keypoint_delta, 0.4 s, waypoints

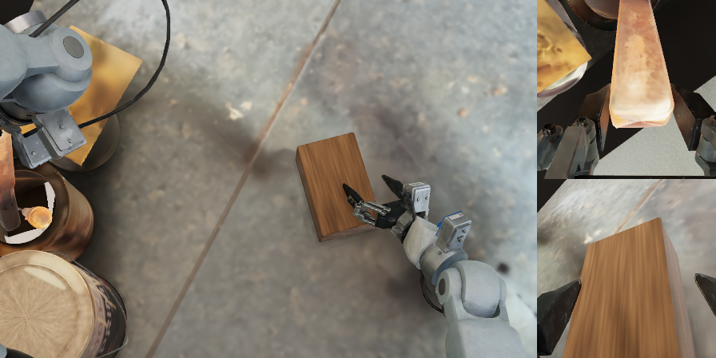R 179 1213 307, -48 49 73, 86 42 29, 92. L -404 941 312, -53 85 3, -68 -41 -61, 45. Camera 1329, 0 97 25, 100 0 0

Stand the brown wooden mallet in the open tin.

R500500500496498499504502502 L462542507541521492473484444
